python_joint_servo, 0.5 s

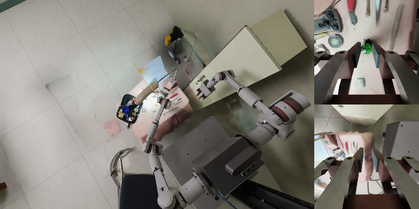R joints 60 113 80 100 37 56 70, 409 -194 283, 1 9 -100, -100 0 -1, 19. L joints -130 -100 144 -76 -35 96 32, 537 3 30, 0 -21 -98, -100 3 0, 24. Camera 305 258 1436, 19 -14 -97, -57 -82 0
right.servo_j([1.039, 1.968, 1.392, 1.745, 0.639, 0.985, 1.224])
right.gripper.move(0.019)
left.servo_j([-2.276, -1.744, 2.514, -1.327, -0.603, 1.683, 0.559])
left.gripper.move(0.024)

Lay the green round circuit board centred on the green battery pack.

right.gripper.move(0.020)
left.servo_j([-2.275, -1.745, 2.531, -1.317, -0.612, 1.663, 0.549])
left.gripper.move(0.020)
